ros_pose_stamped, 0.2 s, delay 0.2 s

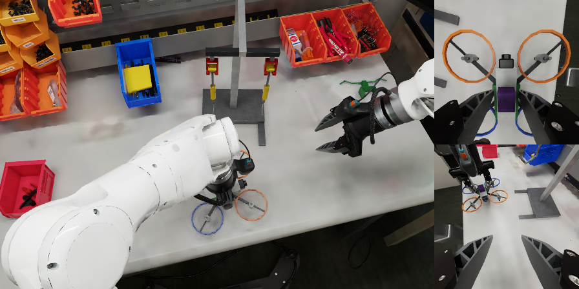R 436 -252 169, 19 58 -79, 96 -30 1, 50. L 399 6 65, 4 -11 -99, -100 -5 -3, 39. Camera 85 87 916, 46 -10 -88, -22 -98 0
right_pose: {position: {x: 0.4359, y: -0.2519, z: 0.1686}, orientation: {x: -0.760, y: -0.563, z: -0.265, w: 0.188}}
right_gripper: {position: 0.0504}
left_pose: {position: {x: 0.3988, y: 0.0055, z: 0.0650}, orientation: {x: 0.723, y: -0.688, z: 0.050, w: 0.026}}
left_gripper: {position: 0.0388}

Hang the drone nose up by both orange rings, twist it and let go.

right_pose: {position: {x: 0.4357, y: -0.2519, z: 0.1685}, orientation: {x: -0.760, y: -0.563, z: -0.265, w: 0.188}}
right_gripper: {position: 0.0508}
left_pose: {position: {x: 0.3992, y: 0.0035, z: 0.0887}, orientation: {x: 0.738, y: -0.643, z: 0.189, w: 0.084}}
left_gripper: {position: 0.0000}
